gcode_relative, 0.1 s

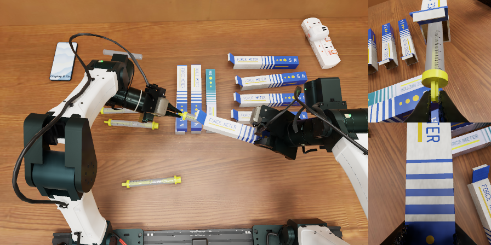R 248 -168 160, 18 48 -86, 94 -34 0, 32. L 329 50 143, -20 -90 -39, -93 30 -21, 7. Camera 68 26 801, 34 0 -94, -3 -100 -1

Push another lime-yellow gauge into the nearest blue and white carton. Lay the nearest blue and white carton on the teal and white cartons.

T1 G91 G1 X0.0 Y0.0 Z0.0 A0.0 B0.0 C0.0 S29.3
T2 G91 G1 X-1.0 Y-2.5 Z0.7 A-0.1 B0.1 C-0.2 S3.7
